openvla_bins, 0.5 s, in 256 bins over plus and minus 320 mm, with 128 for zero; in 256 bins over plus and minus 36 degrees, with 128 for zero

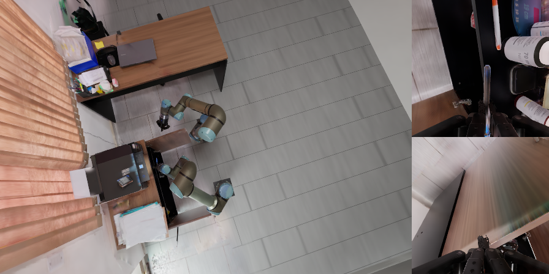R -388 -63 1769, -26 64 72, 89 45 -9, 0. L -467 280 1930, -45 4 89, -89 5 -45, 7. Camera 1727, 0 -19 -98

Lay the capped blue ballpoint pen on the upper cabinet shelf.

128 128 128 128 128 128 0 122 125 137 132 107 115 0
